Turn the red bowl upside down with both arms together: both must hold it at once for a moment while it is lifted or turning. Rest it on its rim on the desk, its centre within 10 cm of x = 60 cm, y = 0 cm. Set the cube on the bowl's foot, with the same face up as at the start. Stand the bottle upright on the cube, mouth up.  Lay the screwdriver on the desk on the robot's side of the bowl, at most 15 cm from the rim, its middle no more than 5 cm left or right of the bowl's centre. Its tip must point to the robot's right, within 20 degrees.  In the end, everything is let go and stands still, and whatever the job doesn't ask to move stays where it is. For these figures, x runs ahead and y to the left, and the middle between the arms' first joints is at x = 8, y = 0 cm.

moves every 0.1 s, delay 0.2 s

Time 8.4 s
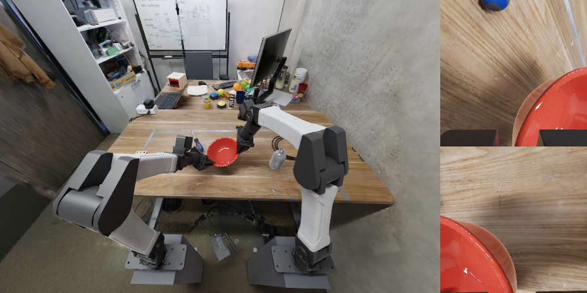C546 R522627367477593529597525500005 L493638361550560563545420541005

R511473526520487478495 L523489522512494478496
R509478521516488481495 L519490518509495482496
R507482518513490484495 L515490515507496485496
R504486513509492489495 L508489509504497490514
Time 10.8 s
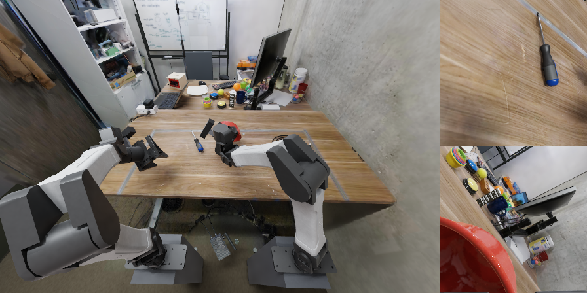C546 R519610394514506599545411499005 L429624352526568568582447522075

R500514509509495459495 L410487500504513541500
R501508510507496470495 L426501511503511534500
R502506509505498479495 L442514522501509527500
R501500507503499487495 L465518524500507518500
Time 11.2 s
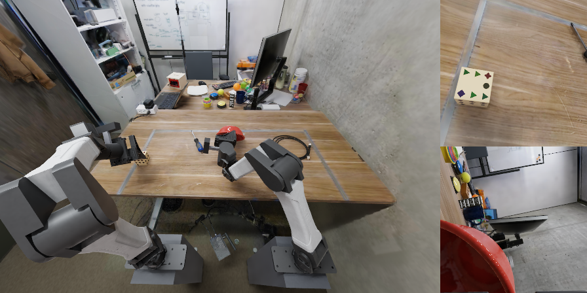C546 R518619395506487599509401486005 L401622353506571570598483510075

R501495506502499492495 L480514521500504511500
R502490505502500495495 L489500515501503507500
R504490505502501497495 L492494509502503505500
R504491505502501498495 L492491506502502504500
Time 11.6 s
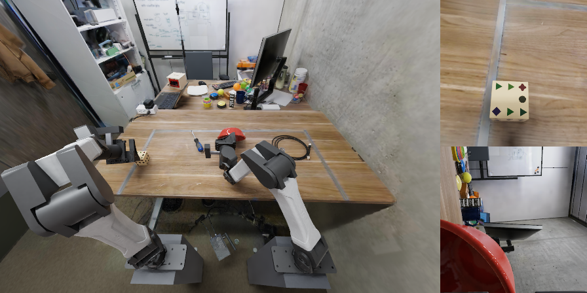C546 R517621395503486599500401486005 L394630359501573569600494505075

R504491505502501498495 L492489506502502505500
R504491505502501498495 L492489506502502504500
R504491505502501498495 L492489506502502504500
R504491505502501498495 L492488506503502504500
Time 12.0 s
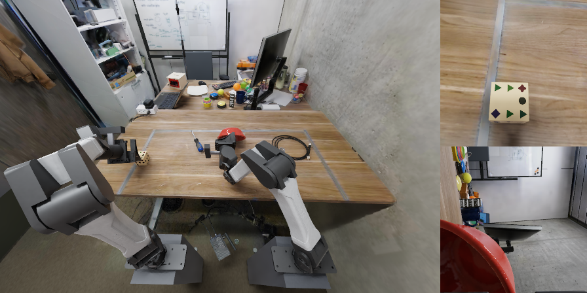C546 R517621395503486599500401486005 L394631359500573568600494505075

R504491505502501498495 L492489506503502504500
R504491505 L492489506503502504500
R503492504 L492489505503502504500
R501492503 L493489505502502504500
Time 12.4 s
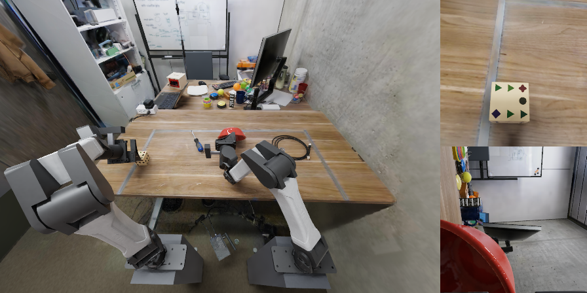C546 R518621395503486599499401486005 L394631359500573568600495505075

R499493502 L493489505502502504500
R498493502 L493489505502502504500
R498493501 L493489505502502504500
R498493501 L493489505503502504500
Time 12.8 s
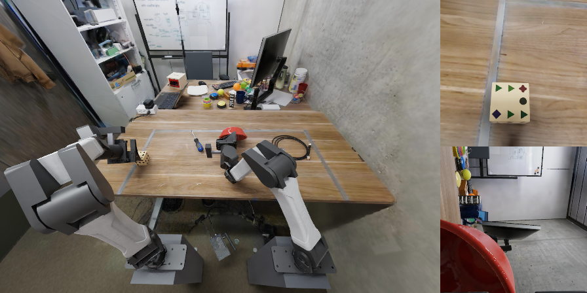C546 R519620396503486599497401486005 L394631359500573569600495505075

R498493502 L494491504502501503500
R498493501 L496494502
R498493501 L496494502
R498493501 L496494502
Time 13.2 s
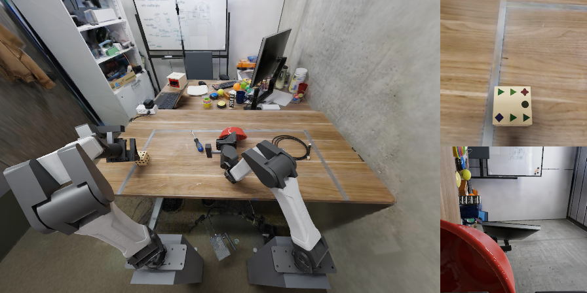C546 R519620396503486599497401486005 L393629360500572569600497504075

R498493501 L497495502
R498493502 L497495502
R498493501 L497496501
R498493501 L497496501
R499494501 L497496501
R499494501 L497496502
R498499500 L497502508
R498504498 L498509515
R499510496 L499518522
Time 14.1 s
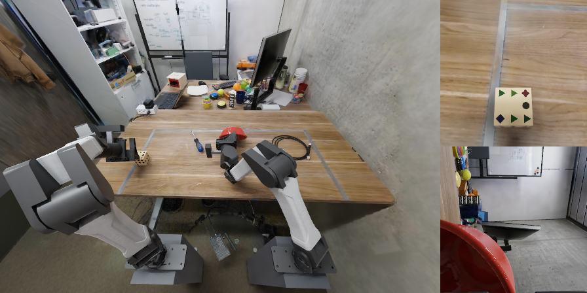C546 R519620396503485599497401485005 L392629360499572570600498504075

R498517495 L501523524
R498520491495500499514 L500525524
R499520486490500499512 L499525523
R499524481484500500523 L498525523
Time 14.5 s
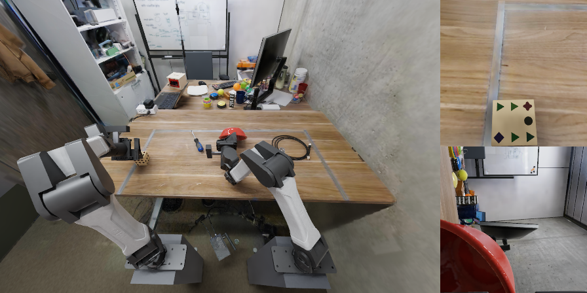C546 R519622395503483598499401483006 L392636368500572570600499501075

R499522477482500502508 L498526523
R500508478485500506517 L499523521
R502501480487501508509 L500521518
R503508481486502507517 L499511512500498499482
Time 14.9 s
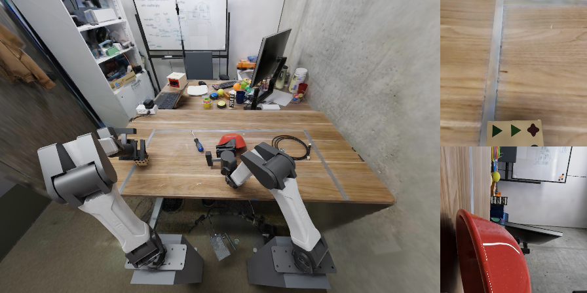C546 R518633391501504600492400504035 L392646375499572570600499502075

R502512482485502506510 L499504507501498499482
R502512484486502506514 L498499505501498499476
R501509487488502507507 L499498505501498499482
R500504490492501507509 L499499504501498499476
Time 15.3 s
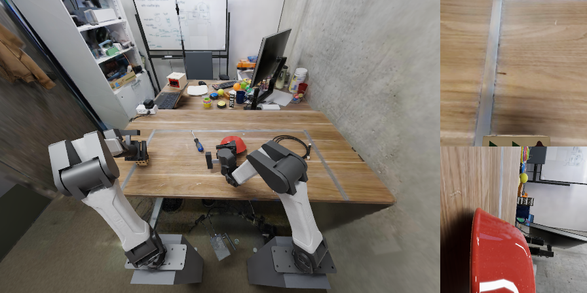C546 R519639388502524597492403524056 L392649377499572569600499502054

R498500493494501507500 L499499504501499499477
R497497495495500506507 L500490504501499499477
R496495497496500506505 L500481504
R495491499497500507507 L506462505
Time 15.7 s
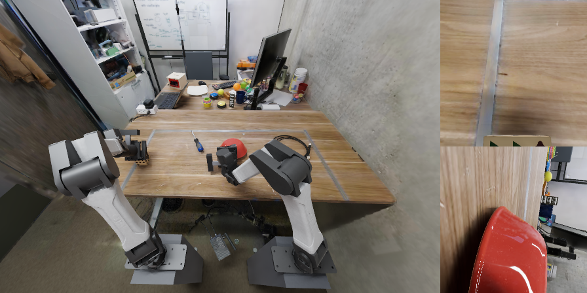C546 R520645386503535594493407535066 L392649377499572569600499503054

R495493500496500506505 L512444507503500500490
R495493490496500505500 L535440512506502501490
R496493479495500505500 L553438518509504503490
R497489466494500505500 L570451518508504502490
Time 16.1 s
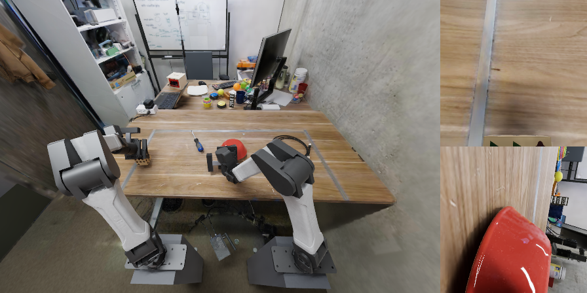C546 R520646385503540591494409540073 L395645376502576564600496502054

R497484455493500505500 L577468512504504500490
R503468455497503510500 L576483504501502498490
R511454460501506515500 L573490500500501498490
R525456466505512525495 L572489500500500498490
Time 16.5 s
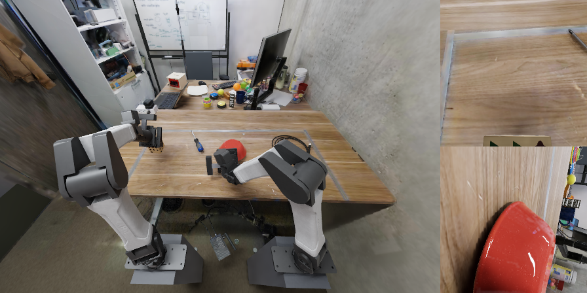C546 R519643374501550587495413550074 L423631385507572569600500490054

R535468468505515532495 L572485502502500499490
R543485468503517536494 L571482503502500499490
R547493470502518538500 L571479505503500499490
R546493471503518541495 L569476510504500498490
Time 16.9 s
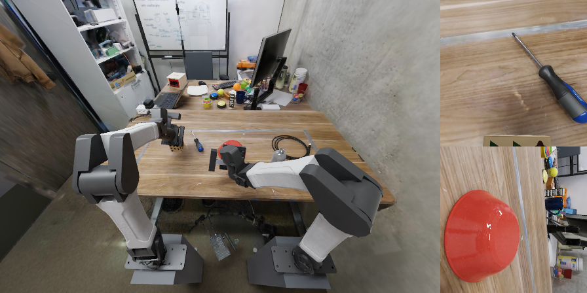C546 R525629366498544590519412543067 L446632386511574566599500483054

R542491471503517543500 L570477515505500498490
R540491471503516544500 L570485514502500498490
R539494471503516543500 L570494511499500499490
R538498471502515542500 L571496511499500499490
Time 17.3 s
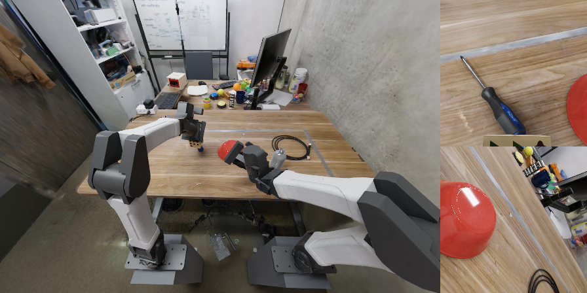C546 R543621358499536593564429529061 L476625389517571568597501475054

R536501471501514541500 L571492513501500498490
R533502473501512540500 L569490513502500498490
R530502475501511540500 L566491512502500498490
R528505481501510538500 L553502511501500498490
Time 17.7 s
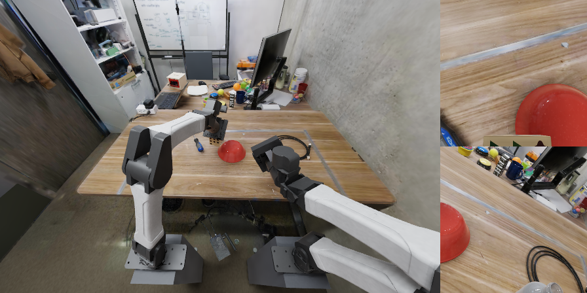C546 R557616351502531595589455512061 L499625391520573565595501470054

R527508487501509537500 L541512510
R518516499498504526500 L519521506
R507522508496499517500 L505524504499497499490
R496523507495496510500 L499515504500497499490
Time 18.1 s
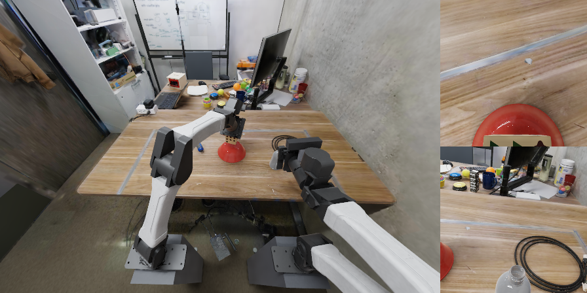C546 R573611348509525596599492493061 L518628394523572565594501466054

R494519501496497506500 L496512500
R495512497497498504500 L495511498498498500490
R497512496497499503500 L495511498498498500490
R498513496497500503500 L495511497498498500490
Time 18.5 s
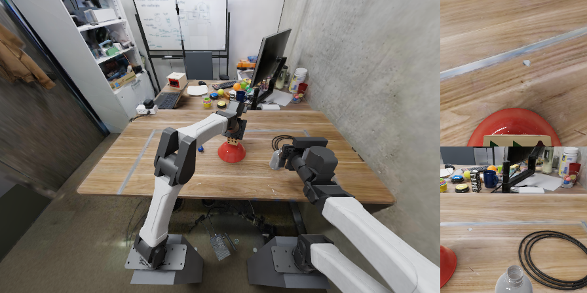C546 R572614351504527596600498497061 L519629396523571567594501467054

R499513496497501503500 L496509497
R500513496497501503500 L496508498
R500512496497501502500 L496507498
R500512495497501502500 L496507498
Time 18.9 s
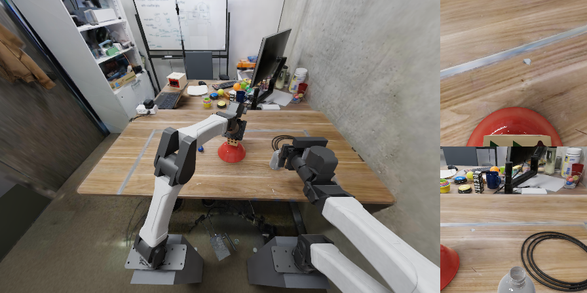C546 R572614351503527596600498498061 L519630395523571567594501467054

R500512495497501502500 L496507498
R500512496497501502500 L496507498
R500512496497501502500 L496506498
R500512495497501502500 L496507498
R500512495497501502500 L496507498
R500512496497501502500 L496507498
R500512496497501502500 L496507498
R500512496497501502500 L496506498
R500512495497501502500 L496505498
R500512495497501502500 L498502499
R500512496497501502500 L498500500
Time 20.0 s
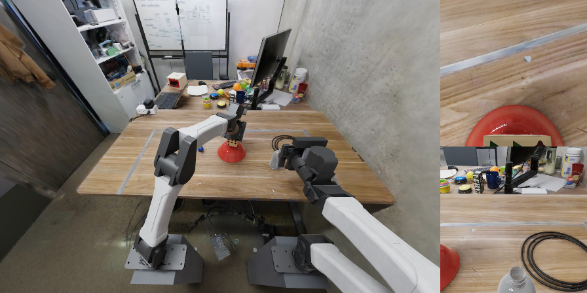C546 R572614351502527596600498498061 L519631395522571566595501467054

R500512496497501502500 L498500500
R500512496497501502500 L498500500
R500512496497501502500 L498500500
R500512496497501502500 L498500500
R500511496497501501500 L497500500
R500507497 L497500500
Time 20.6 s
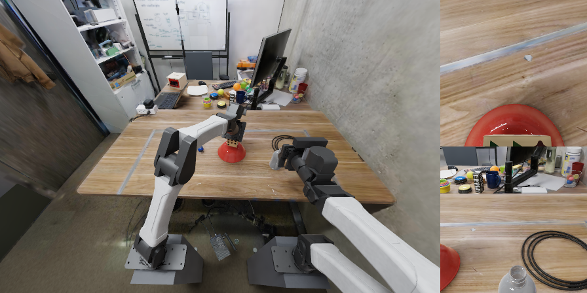C546 R572615350502528596600500498061 L519631395522572566595500468054

R501504498 L498500500
R501503498 L498499500
R500503498 L498499500
R503506506 L498502500
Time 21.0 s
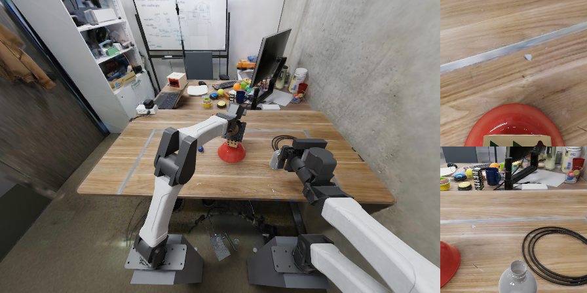C546 R572616350502529596600500497061 L518632395522572566595500468053

R505508513 L498505500
R507511524 L497508499
R507510531 L497509499
R505505533 L497509498
R502496533 L497508499
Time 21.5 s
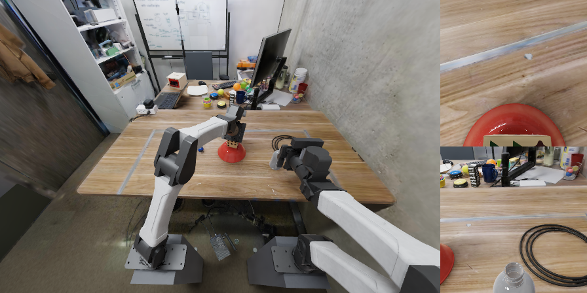C546 R574623356504532595600501496061 L518634395522572566595500468053

R501486533505499499500 L497506499499499500514
R501483531506499499500 L497503499499499500513
R501484522505499499500 L497503498499499500521
R501484515505499499500 L497503498499499500506
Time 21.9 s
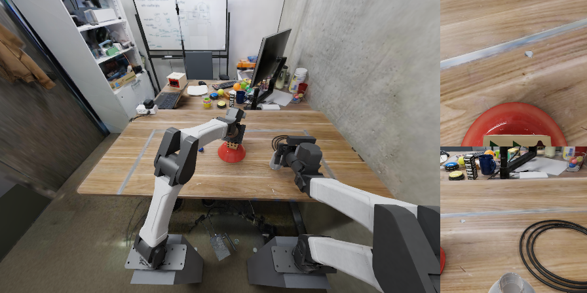C546 R574627363503534594600501496061 L518636395522571567595500468061

R501482511505499499500 L497504498499499500505
R501482511505499499500 L497503499
R501482510504500499500 L496494495
R501482510504500499500 L495485491
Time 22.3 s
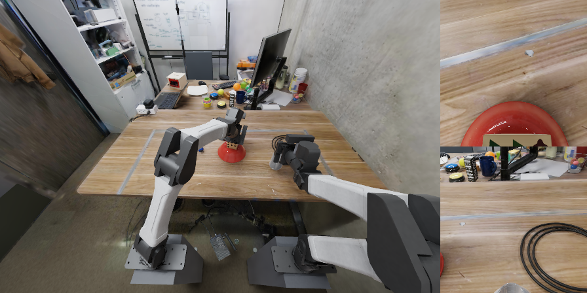C546 R574628365503534594600501496061 L518636395522571566595500468075

R501482510504500499500 L492469483
R501483510504500499500 L491450477
R501483510504500499500 L486436478502497497500
R501483510504500499500 L483430481504494496500
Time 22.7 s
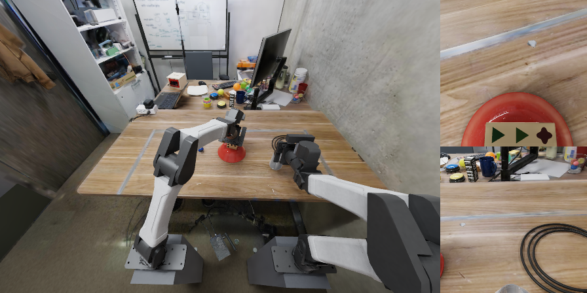C546 R574627365503533594600501497061 L516637391519575563595502469075

R501483510504500499500 L470452491501485496492
R501483510504500499500 L458476502497477497492
R501486507503500499500 L445495511494470497494
R500494503 L433502519493464497500
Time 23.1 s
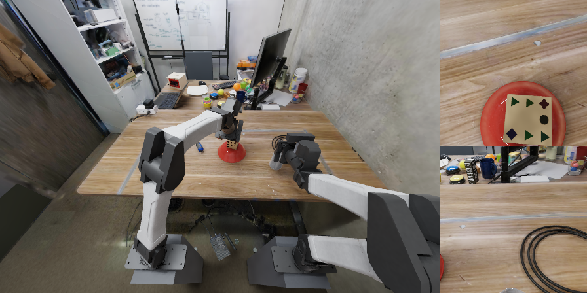C546 R574625366503531595600501497061 L509623384513578562598501478065

R500499501 L430506523493461497500
L433513522492460497500
L441523521493464497500
L448527522494468498500
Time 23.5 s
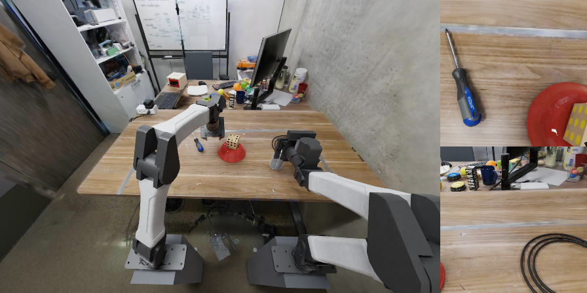C546 R574623367503530595600501497061 L487625388493583555599501511061

L466525520497479498500
L482521519500488498500
L494510513502495498500
L500501509502498498500
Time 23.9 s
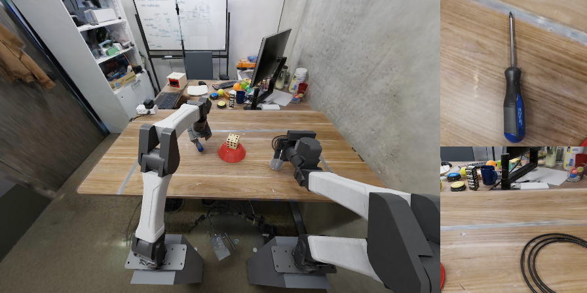C546 R574623367503530595600501497061 L469636393477588542591503542061

L501497506
L501497506
L501497506
L501497505
L501498505
L501498504
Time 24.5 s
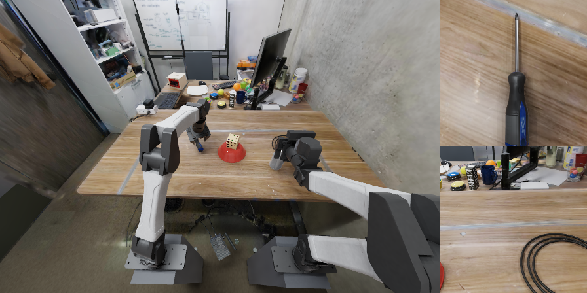C546 R574623367503530595600501497061 L469637394477587543590503543061

L501498504
L501498504
L501499504
L501498504
L501499504
L501499503
L501500503
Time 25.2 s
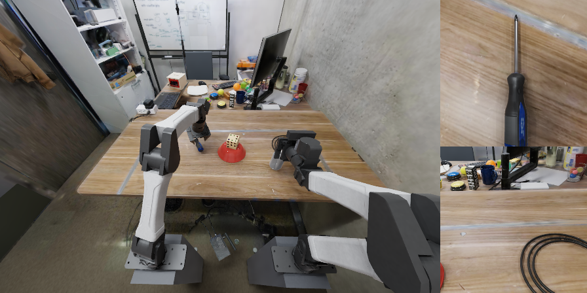C546 R574623367503530595600501497061 L469636395477587544590502543061

L501501502
L501501502
L501501502
L501501502
L501501502
L501501502
L501501502
L501501502
L501501502
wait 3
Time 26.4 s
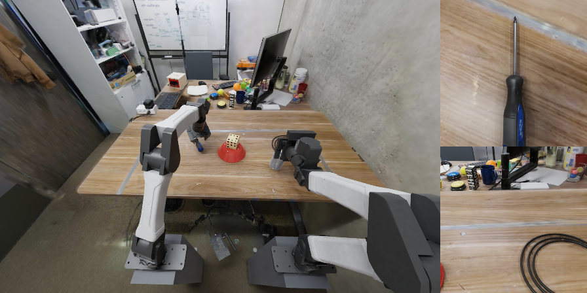C546 R574623367503530595600501497061 L470636395477587544590502543061

hold
hold
hold
hold
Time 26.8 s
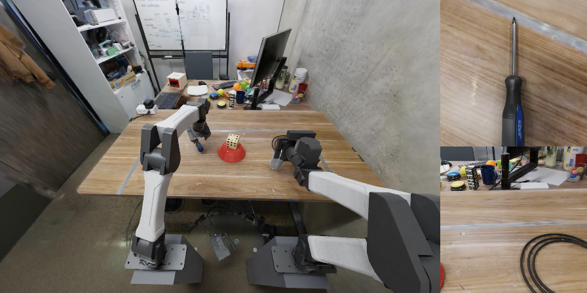C546 R574623367503530595600501497061 L470636395478587544590501543061

R500500500500500500480 L498507503
R500500500500500500480 L497515505
R500500500500500500473 L494526510
R500500501500500500490 L490534511
